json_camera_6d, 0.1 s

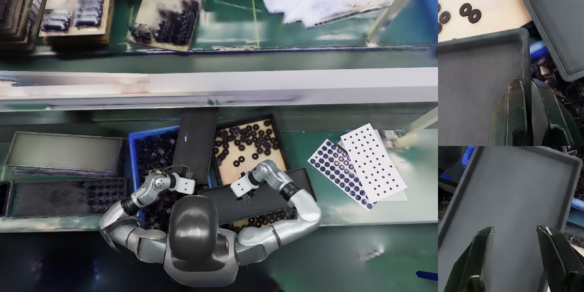R 60 176 986, -55 58 60, -54 -80 28, 31. L -91 136 1024, 70 11 71, -17 99 2, 6. Camera 1110, 0 -35 -94
{"right": {"position": [0.060, 0.176, 0.986], "rotation": [-0.636, 0.170, -0.753, -0.540, -0.795, 0.276], "gripper": 0.031}, "left": {"position": [-0.091, 0.136, 1.024], "rotation": [0.697, 0.134, -0.705, -0.171, 0.985, 0.019], "gripper": 0.006}}

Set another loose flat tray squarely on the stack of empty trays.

{"right": {"position": [0.069, 0.164, 0.992], "rotation": [-0.637, -0.137, -0.759, -0.343, -0.831, 0.438], "gripper": 0.036}, "left": {"position": [-0.146, 0.090, 1.023], "rotation": [0.777, -0.085, -0.624, 0.137, 0.990, 0.034], "gripper": 0.000}}
